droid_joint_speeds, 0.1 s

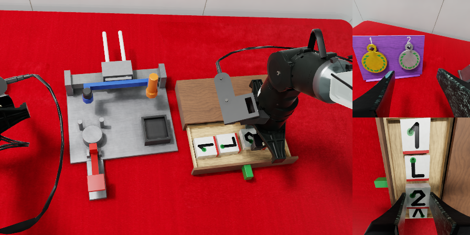R joints 10 104 -57 -2 47 -84, 298 -271 47, 0 0 -100, 100 4 0, 39. L joints -32 102 -25 -51 -50 10, 368 238 95, 87 23 -44, 27 -96 3, 74. Camera 4 4 690, 46 -17 -87, -11 -99 13

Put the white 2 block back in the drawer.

[0.00, 0.11, 0.07, -0.01, -0.18, 0.01, 0.75, -0.01, 0.00, -0.01, -0.02, 0.00, 0.01, 0.26]
